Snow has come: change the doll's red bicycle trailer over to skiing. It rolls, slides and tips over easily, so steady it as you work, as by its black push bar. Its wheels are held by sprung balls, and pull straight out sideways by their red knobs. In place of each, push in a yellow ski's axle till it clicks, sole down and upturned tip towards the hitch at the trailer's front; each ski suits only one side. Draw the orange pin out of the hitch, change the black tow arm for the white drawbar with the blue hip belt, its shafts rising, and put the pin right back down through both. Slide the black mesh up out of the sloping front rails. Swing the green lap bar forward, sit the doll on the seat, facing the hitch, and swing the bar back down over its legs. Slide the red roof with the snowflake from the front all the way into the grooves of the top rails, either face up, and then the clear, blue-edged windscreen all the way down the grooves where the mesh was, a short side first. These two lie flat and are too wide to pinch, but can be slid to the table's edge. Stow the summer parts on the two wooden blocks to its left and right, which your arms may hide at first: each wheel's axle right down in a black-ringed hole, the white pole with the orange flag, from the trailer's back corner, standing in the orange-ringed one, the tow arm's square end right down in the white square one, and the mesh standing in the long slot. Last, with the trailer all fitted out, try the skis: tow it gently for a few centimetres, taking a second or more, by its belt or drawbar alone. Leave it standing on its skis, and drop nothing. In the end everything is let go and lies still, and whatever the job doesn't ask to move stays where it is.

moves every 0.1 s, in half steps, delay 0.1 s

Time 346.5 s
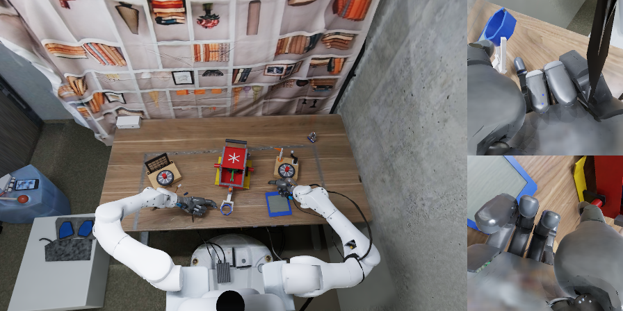C559 R556831401419556516442425469036e623762296 L480834372591496459505600502033e392738323

R513520455483506499500e508486492
R512516462487504499500e508488492
R509512469489504500500e505490493
R506508476492502499500e503494497
R504506486e503496499
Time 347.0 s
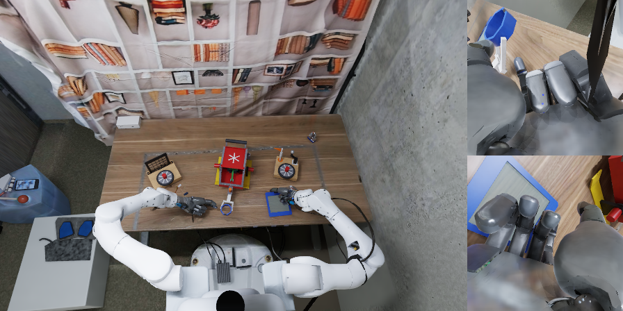C559 R558835391419557513441421481036e624759294 L480834372591496459505600502033e392738323

R502502495e501498498
hold
hold
hold
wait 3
R500500500500502500538
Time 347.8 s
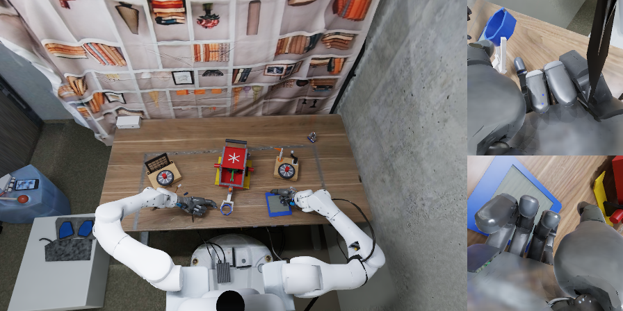C559 R559835390419558512441421482036e624759294 L480834372591496459505600502033e392738323

R500500500499502502538
R499500502499500502520
hold
hold
hold
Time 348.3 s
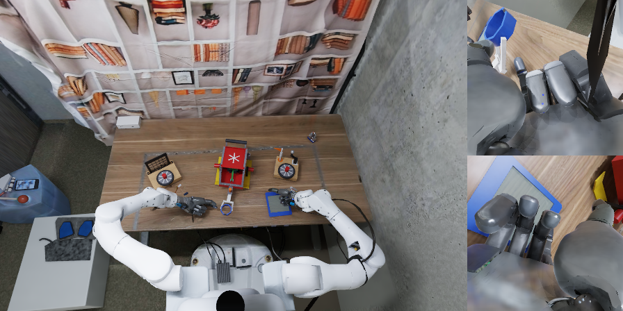C559 R559835390419557513441421483073e624759294 L480834372591496459505600502033e392738323

hold
R501526503
R503550503
R501544494
R499524488
R499510462
R501508433e516486448
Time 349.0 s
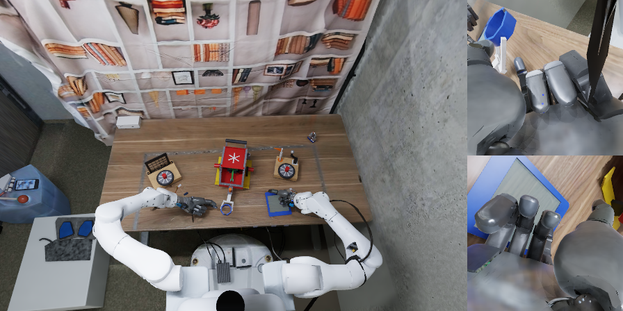C559 R559841391419557514441421482073e624761292 L480834372591496459505600502033e392738323

R503510414e517482436
R504508412
R504508412
R504508412e506494426
R502508411e497514418
